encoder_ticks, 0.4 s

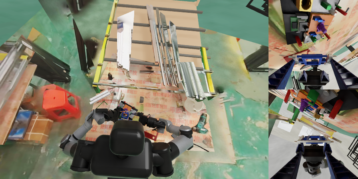R joints -40 -56 84 -87 -25 -41 80, 304 -20 150, 28 94 -21, -87 16 -47, 59. L joints -12 41 -26 -119 58 59 -19, 323 51 134, 28 -61 -74, 88 -15 46, 86. Camera 10 -49 1379, 42 1 -91, 5 -100 1
1588,1411,3008,1058,1768,1585,2958,59,1908,2518,1755,696,2713,2719,1837,86

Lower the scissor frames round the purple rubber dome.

1589,1409,3007,1053,1767,1584,2961,60,1908,2518,1755,696,2713,2719,1837,73
